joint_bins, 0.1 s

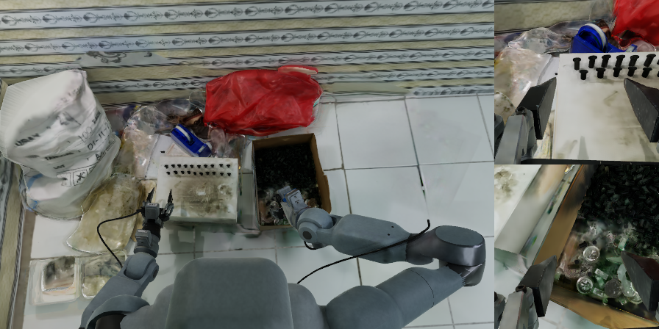R joints -11 33 -71 114 85 -20 37, 385 -135 201, 44 25 -86, 49 -87 0, 60. L joints 85 -52 -6 -91 -32 -16 -16, 433 275 177, 94 -9 -34, -9 -100 0, 60. Camera 49 -18 1552, 33 0 -94, 0 -100 0

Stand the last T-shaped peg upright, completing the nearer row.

128 128 128 128 128 128 128 151 128 128 128 128 128 128 128 152
